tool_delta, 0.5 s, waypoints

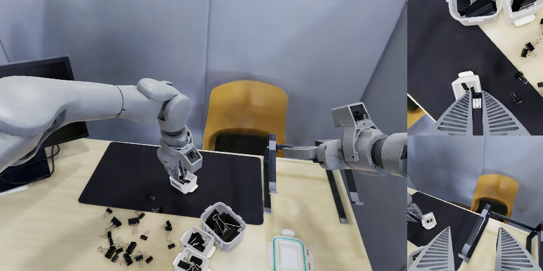R 274 510 552, -26 64 72, 94 0 33, 88. L -52 716 627, 3 98 19, -76 15 -63, 16. Camera 800, 2 65 76, 100 -3 0

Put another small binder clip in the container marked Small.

R500500500500500500502 L502469528510496477492
